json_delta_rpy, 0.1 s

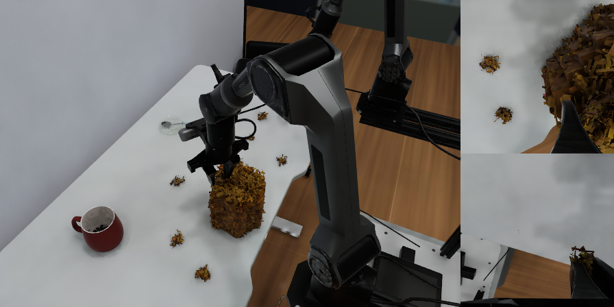R 205 -342 84, -12 1 -99, 31 -95 -4, 12. L 298 138 165, 1 0 -100, -55 -83 0, 35. Camera 39 618 780, 31 -64 -71, -90 -43 0

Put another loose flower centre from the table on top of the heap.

{"right": {"position": {"x": -0.9, "y": 13.6, "z": 8.6}, "rotation": {"roll": -0.4, "pitch": -1.0, "yaw": 1.7}, "grip": 0.00}, "left": {"position": {"x": -0.9, "y": 0.2, "z": 1.9}, "rotation": {"roll": 0.0, "pitch": -0.1, "yaw": -0.1}, "grip": 0.34}}
